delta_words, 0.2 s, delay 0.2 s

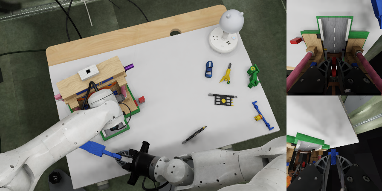R -87 1114 156, -79 54 29, -36 -2 -93, 12. L -145 1100 341, -17 93 33, -90 0 -44, 10. Camera 1230, 0 95 32, 100 0 0

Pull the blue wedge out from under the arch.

R left 25 down 27 away 10 tipaway 2 ccw 6 tipleft 2 close 12 L right 0 tipaway 0 close 10
